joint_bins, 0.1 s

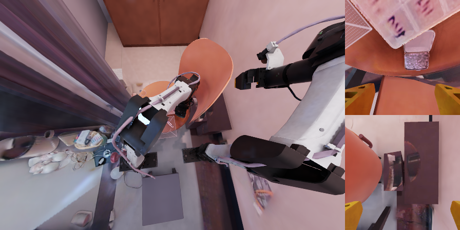R joints -40 90 108 -87 -17 -37, 278 -346 313, 46 1 -89, 1 -100 -1, 94. L joints -43 117 88 -59 10 -103, 269 -110 69, -7 -15 -99, 86 -50 1, 63. Camera 63 15 631, 30 -9 -95, -11 -99 6

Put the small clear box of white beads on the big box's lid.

128 128 128 128 128 128 255 128 129 124 132 128 128 172
